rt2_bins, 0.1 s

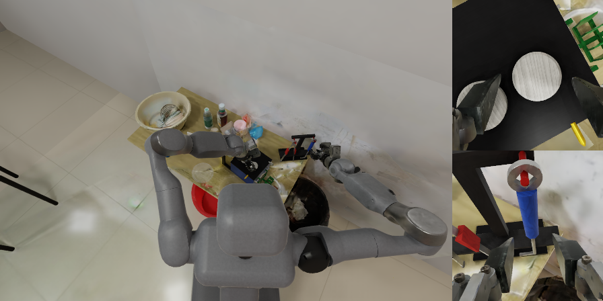R 558 -422 185, 72 8 -69, 11 -99 -1, 41. L 485 -81 141, 14 -40 -91, -95 -33 0, 70. Camera -101 48 1292, 51 2 -86, 2 -100 -1

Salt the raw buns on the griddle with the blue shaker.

0 128 128 128 128 128 128 134 128 133 135 126 123 131 51
